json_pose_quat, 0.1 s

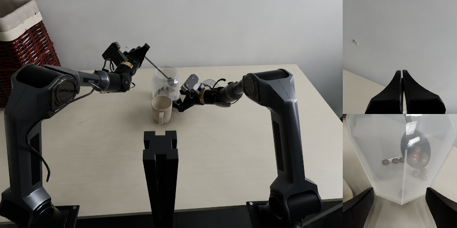R 490 -60 28, 51 72 -48, 82 -58 0, 79. L 559 91 214, 97 -22 -5, -12 -67 73, 3. Camera -154 -5 651, 66 -3 -75, -3 -100 2
{"right": {"position": [0.490, -0.060, 0.028], "rotation": [0.235, -0.762, -0.397, -0.455], "gripper": 0.079}, "left": {"position": [0.559, 0.091, 0.214], "rotation": [0.345, 0.693, 0.213, 0.596], "gripper": 0.003}}

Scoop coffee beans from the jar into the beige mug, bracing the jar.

{"right": {"rotation": [0.235, -0.762, -0.397, -0.454], "gripper": 0.080}, "left": {"position": [0.563, 0.123, 0.216], "rotation": [0.393, 0.681, 0.241, 0.569], "gripper": 0.000}}
